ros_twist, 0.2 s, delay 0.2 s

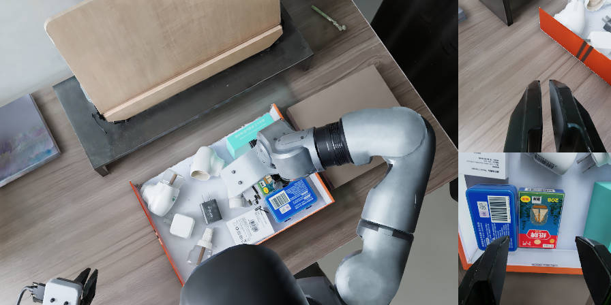R 228 -141 94, -2 1 -100, 100 4 -2, 54. L 204 210 114, 60 -56 -58, -68 -74 2, 7. Camera 90 13 975, 22 -11 -97, -46 -89 0

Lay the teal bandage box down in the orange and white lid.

right_twist: {linear: {x: 0.061, y: -0.008, z: -0.002}, angular: {x: 0.12, y: 0.00, z: 0.01}}
right_gripper: {position: 0.052}
left_twist: {linear: {x: 0.000, y: 0.000, z: 0.000}, angular: {x: 0.00, y: 0.00, z: 0.00}}
left_gripper: {position: 0.007}
